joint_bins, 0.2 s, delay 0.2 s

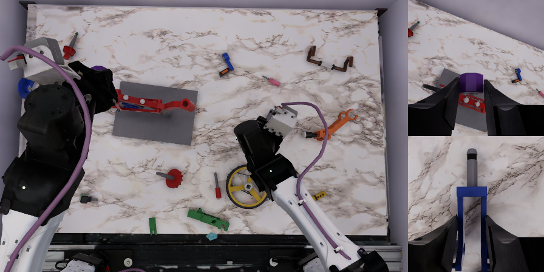R joints 29 102 63 -24 33 47, 371 -176 47, 59 -29 -75, -45 -90 -1, 37. L joints -17 94 100 -33 -18 -29, 467 202 321, 90 6 -43, 20 -93 29, 28. Camera 301 0 853, 8 -1 -100, 0 -100 1

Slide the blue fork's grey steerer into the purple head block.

128 128 128 128 128 128 2 128 128 128 128 128 128 0
